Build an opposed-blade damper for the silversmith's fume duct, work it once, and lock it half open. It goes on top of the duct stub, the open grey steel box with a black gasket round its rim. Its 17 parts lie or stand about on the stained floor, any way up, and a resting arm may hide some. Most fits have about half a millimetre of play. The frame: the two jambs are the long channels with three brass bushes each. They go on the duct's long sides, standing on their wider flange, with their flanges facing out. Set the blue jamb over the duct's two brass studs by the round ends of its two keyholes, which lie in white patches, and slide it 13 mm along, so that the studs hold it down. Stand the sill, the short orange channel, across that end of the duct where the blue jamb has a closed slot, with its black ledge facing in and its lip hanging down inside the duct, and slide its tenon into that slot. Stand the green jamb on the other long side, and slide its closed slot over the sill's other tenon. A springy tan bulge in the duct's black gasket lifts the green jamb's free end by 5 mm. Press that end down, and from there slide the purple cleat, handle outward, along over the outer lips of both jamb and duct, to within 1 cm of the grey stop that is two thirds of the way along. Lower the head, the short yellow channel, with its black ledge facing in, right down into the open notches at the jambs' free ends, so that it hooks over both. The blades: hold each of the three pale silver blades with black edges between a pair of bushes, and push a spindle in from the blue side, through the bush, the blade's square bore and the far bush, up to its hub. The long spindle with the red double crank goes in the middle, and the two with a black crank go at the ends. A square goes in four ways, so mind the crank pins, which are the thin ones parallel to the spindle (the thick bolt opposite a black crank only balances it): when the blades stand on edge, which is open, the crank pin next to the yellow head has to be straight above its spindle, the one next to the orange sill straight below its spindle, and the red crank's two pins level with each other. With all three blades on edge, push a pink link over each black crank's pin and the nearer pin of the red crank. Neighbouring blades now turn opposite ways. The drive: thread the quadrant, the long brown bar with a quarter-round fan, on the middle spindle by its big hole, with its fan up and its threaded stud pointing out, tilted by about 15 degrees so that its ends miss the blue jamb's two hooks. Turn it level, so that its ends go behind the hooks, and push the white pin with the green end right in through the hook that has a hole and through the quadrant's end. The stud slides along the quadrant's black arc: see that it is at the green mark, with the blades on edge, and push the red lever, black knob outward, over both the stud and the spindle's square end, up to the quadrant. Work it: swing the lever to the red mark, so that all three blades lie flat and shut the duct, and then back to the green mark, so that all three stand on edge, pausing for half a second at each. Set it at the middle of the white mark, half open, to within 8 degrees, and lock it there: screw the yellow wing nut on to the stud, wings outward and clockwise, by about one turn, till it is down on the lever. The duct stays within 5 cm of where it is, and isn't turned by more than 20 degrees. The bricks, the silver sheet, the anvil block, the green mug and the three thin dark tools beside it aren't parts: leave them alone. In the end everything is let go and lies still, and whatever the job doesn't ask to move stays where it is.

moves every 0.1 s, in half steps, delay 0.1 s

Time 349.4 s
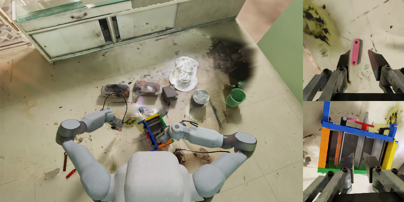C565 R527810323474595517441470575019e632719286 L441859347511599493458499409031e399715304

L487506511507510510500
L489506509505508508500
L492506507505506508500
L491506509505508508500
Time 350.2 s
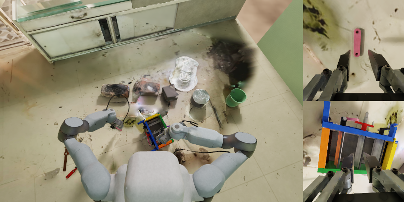C565 R527810323474595517441470575019e632719286 L436861350500600499450499414031e402715306

hold
hold
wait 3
L502506502
L502512502
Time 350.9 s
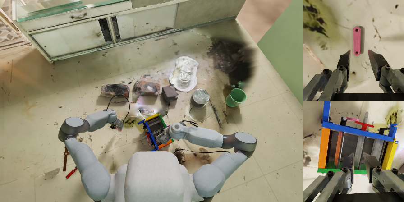C565 R527810323474595517441470575019e632719286 L436862351500600499448499414031e402715307

L502516498
L500516498
L502516500
L502512500
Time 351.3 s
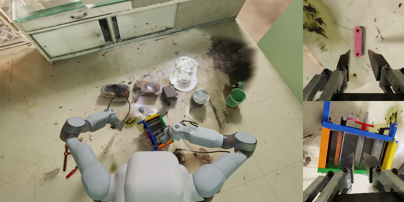C565 R527810323474595517441470575019e632719286 L436865351500600499448499415031e404717307

L502512498500498500500
L502514500
L502516500
L502516500
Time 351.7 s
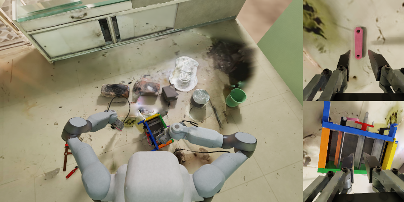C565 R527810323474595517441470575019e632719286 L436867351499600500448499414031e405718308

L502512498
L502512498
L502514500
L502516498
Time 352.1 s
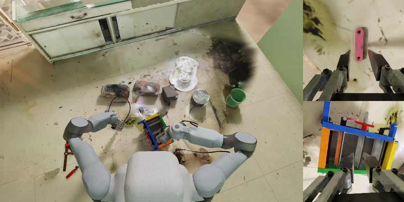C565 R527810323474595517441470575019e632719286 L436869351499600500448499414031e406720308

L502512498
L502512498
L504514500
L504512498
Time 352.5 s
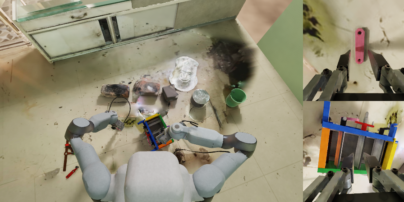C565 R527810323474595517441470575019e632719286 L436872351499600500449499414031e408722308

L502512498
L502514500
L502512498
L502504498
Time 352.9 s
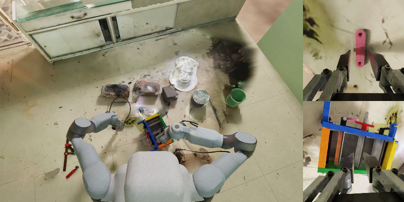C565 R527810323474595517441470575019e632719286 L436874351499600500448499414031e409724308

hold
hold
hold
L502500498500498500474
L500500498500498500474
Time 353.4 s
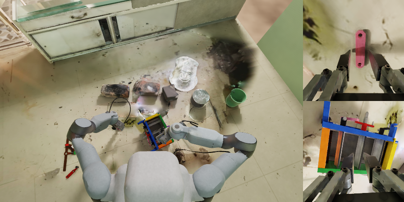C565 R527810323474595517441470575019e632719286 L437874351499600500449499414023e409724308

L500500498500500500483
L498502500500500500491
L500502500500500500491
L498500500500500500491
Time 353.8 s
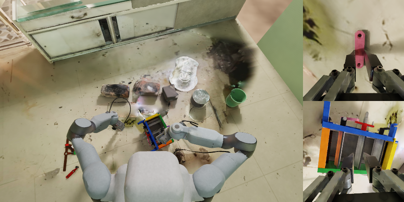C565 R527810323474595517441470575019e632719286 L437874351500600500449499414016e409724308

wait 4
L500490500
L500480500
L500460502
L500446502
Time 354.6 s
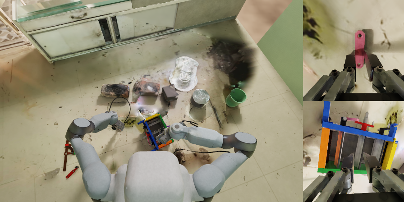C565 R527810323474595517441470575019e632719286 L436870351500600499449499414016e406721308

L502436502
L504434500
L504458500
L504484500
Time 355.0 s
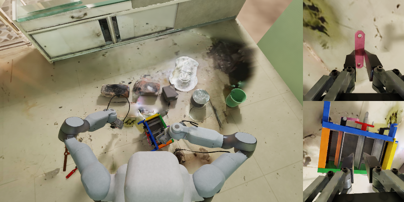C565 R527810323474595517441470575019e632719286 L437859352500600500449500414016e402714307

hold
hold
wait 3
L514494497495490490490
L525488492488480479490
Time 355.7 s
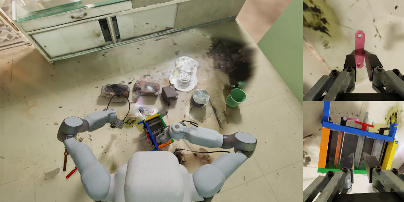C565 R527810323474595517441470575019e632719286 L438859350502600498451499413016e401713306

L528486494486474475490
L526486494486474475490
L529486492486474475490
L528486494486474475490
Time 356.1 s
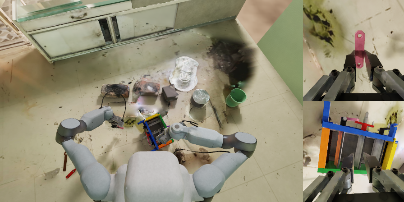C565 R527810323474595517441470575019e632719286 L445855348522597489467497406016e399715303

L528486494486476473490
L528488494486476473490
L525488492484474475490
L527488492484474475490
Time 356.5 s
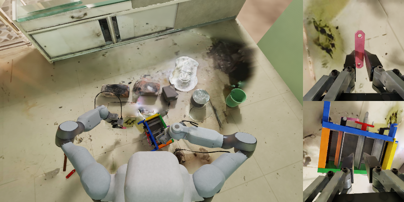C565 R527810323474595517441470575019e632719286 L452852346542589484483491402016e397719300

L526488494486474475490
L525488492486474475490
L525488492486474475490
L527488492486476475490
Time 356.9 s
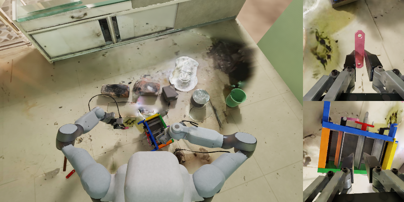C565 R527810323474595517441470575019e632719286 L458849344561578485499482402016e396723297

L527488492484476475490
L527488492484474475490
L527488492486474475490
L529486490486476473490
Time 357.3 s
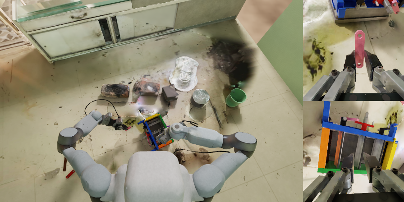C565 R527810323474595517441470575019e632719286 L465845343576564489511470405016e396729293

L527488490486476475490
L527490492484474475490
L531486490484474473490
L529488490484476475490
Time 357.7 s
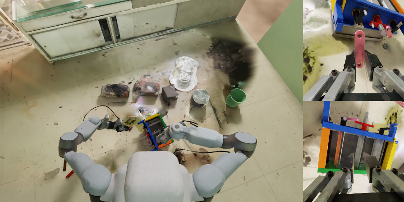C565 R527810323474595517441470575019e632719286 L471841341588547498521457412016e396734288

L531488488486476475490
L531488490486474473490
L533488487484476473490
L533488487484476473490
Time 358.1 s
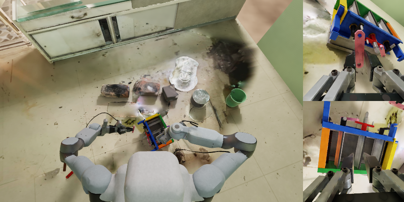C565 R527810323474595517441470575019e632719286 L476838339595531510527444422016e396740282

L533486491486476473490
L533486485484476473490
L537486487484476473490
L537486487484476473490
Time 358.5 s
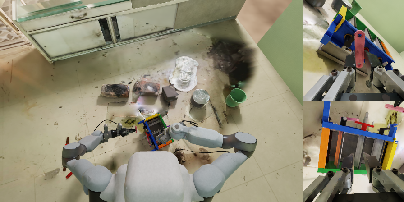C565 R527810323474595517441470575019e632719286 L482835339596515525528431434016e398746276

L537494487486476473490
L533500487486476473490
L523516488491486483490
L510526493496494494490
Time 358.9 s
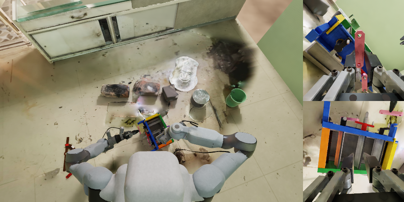C565 R527810323474595517441470575019e632719286 L489835336593501538524420444016e401752271

L498518506
L500516504
L504516504
L504514502
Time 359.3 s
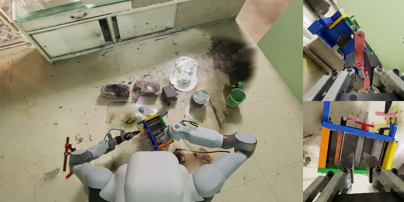C565 R527810323474595517441470575019e632719286 L489838336592502539524420445016e404756270

L504512506
L506512506
L508508505
L506508506
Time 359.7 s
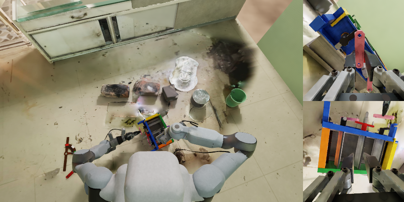C565 R527810323474595517441470575019e632719286 L490840337592502539525420445016e407758271

L509506507
L508504505
L504502504
hold
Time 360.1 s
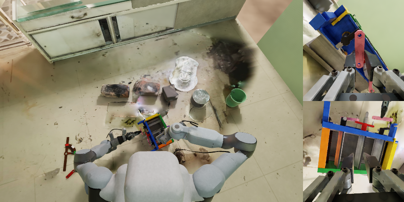C565 R527810323474595517441470575019e632719286 L491841337592502539525420445016e409759271

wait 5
L502500500500498496490
L502500500500496494490
L506502500
L508500503
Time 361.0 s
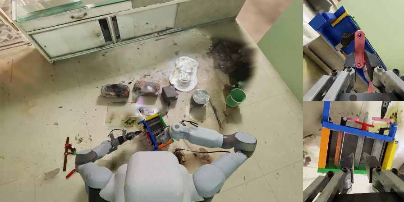C565 R527810323474595517441470575019e632719286 L492841337591500540524419446016e410760271

L508500505
L510498505
L506498506
L506498506
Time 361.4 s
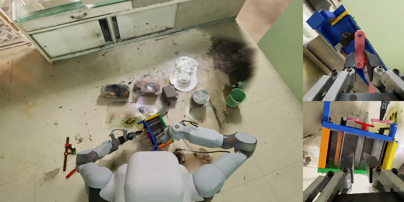C565 R527810323474595517441470575019e632719286 L493841338591500541524419446016e411760271

L508498505
L510498505
L513498507
L513498507
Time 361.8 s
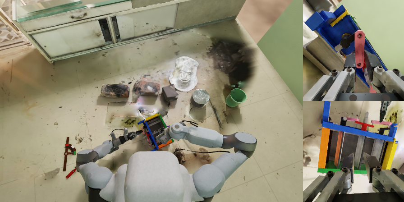C565 R527810323474595517441470575019e632719286 L495841339591500541524419446016e412761271

L515498507
L512496505
L510496505
L506496504
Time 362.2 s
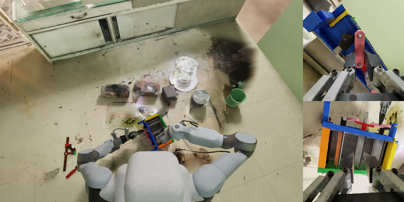C565 R527810323474595517441470575019e632719286 L496841340591500541524419446016e412761272

L506496504
L500500500
hold
hold
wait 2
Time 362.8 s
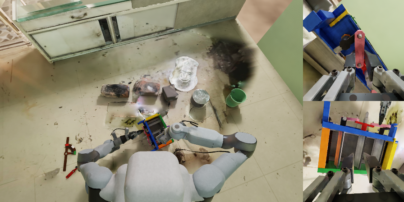C565 R527810323474595517441470575019e632719286 L496841340591500541524419446016e413761272

L500498500500500500521
L500500500500500500521
L500500500500500500517
L498502500500500500505
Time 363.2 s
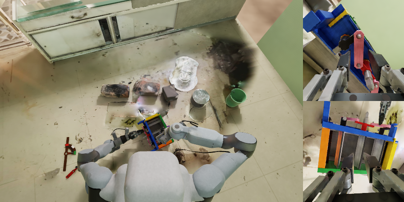C565 R527810323474595517441470575019e632719286 L496841340591500541524419446035e413761272

hold
hold
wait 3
L494500498
L490500495
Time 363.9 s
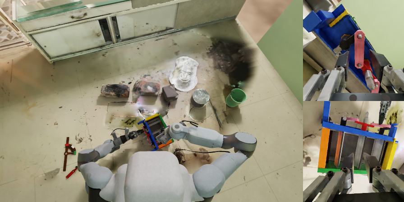C565 R527810323474595517441470575019e632719286 L496841340591499540523419446035e413761272

L479500492
L469500488
L471472490
L479444494
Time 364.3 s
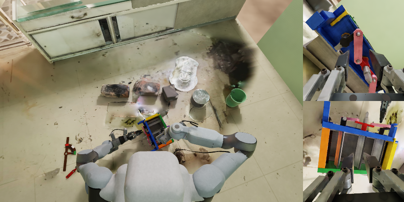C565 R527810323474595517441470575019e632719286 L492840338591500541524419446035e408758270

L494416494
L508402495
L510432495
L508472497
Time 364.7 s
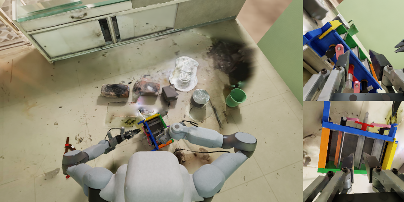C565 R527810323474595517441470575019e632719286 L490825338591499541524419446035e397749268

L506498498
hold
L496504500498500502500e496498496
L484514501498498506500e493498490
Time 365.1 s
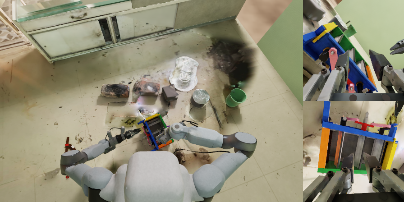C565 R527810323474595517441470575019e632719286 L491825337591500540524419446035e395748267

L462528507497496512500e488496479
L440544509493494519500e486496469
L415556515492492523500e483496461
L391568512490490529500e482494455
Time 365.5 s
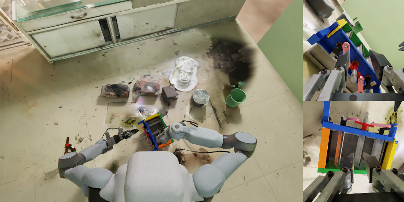C565 R527810323474595517441470575019e632719286 L481833338590511542534420450035e393747262

L364580511489488535500e478490450
L338586505485486541500e478486446
L311590497481484546500e476484444
L286586484480482548500e475480442
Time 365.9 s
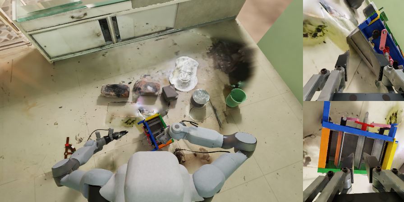C565 R527810323474595517441470575019e632719286 L452850338579541546559429462035e389745252

L263580470480480552500e476476444
L244568456478480554500e476472446
L235550440474480554500e478468450
L232530433474478554500e478468454
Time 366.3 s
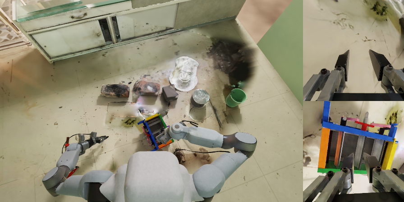C565 R527810323474595517441470575019e632719286 L403866329552574544585451481035e385741242

L237510424476480552500e481466459
L255492419478482548500e483468465
L275478419479482546500e484468469
L308468425481482540500e486472475
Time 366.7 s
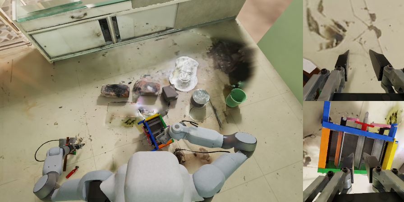C565 R527810323474595517441470575019e632719286 L354866313517593534598483498035e381735235

L347464436484486531500e491478483
L386468453488490523500e493484488
L432480471493494513500e496490496
L471490490e498496498
